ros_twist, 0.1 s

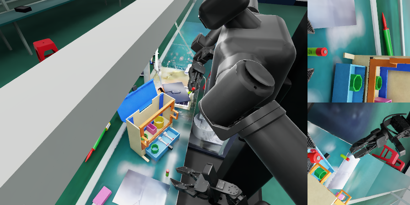R 146 -188 209, -10 92 -37, 85 28 46, 14. L 91 211 45, 90 -16 -42, -17 -99 0, 49. Camera 47 545 788, 29 -67 -69, -92 -40 0

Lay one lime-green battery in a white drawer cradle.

right_twist: {linear: {x: -0.006, y: 0.192, z: 0.061}, angular: {x: -0.83, y: -0.16, z: 0.55}}
right_gripper: {position: 0.000}
left_twist: {linear: {x: 0.000, y: 0.000, z: 0.000}, angular: {x: 0.00, y: 0.00, z: 0.00}}
left_gripper: {position: 0.050}
